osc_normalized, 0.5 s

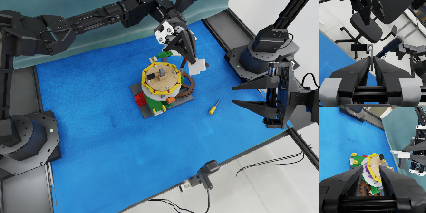R -200 -140 273, 50 82 -27, 72 -22 66, 25. L -65 -80 285, -96 -18 -22, -28 72 63, 2. Camera -331 135 646, 42 -20 -89, -39 -92 2

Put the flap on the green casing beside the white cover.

[0.007, 0.000, -0.003, -0.002, -0.011, -0.005, 0.17, -0.312, 0.028, -0.040, -0.141, -0.081, -0.205, 1.00]
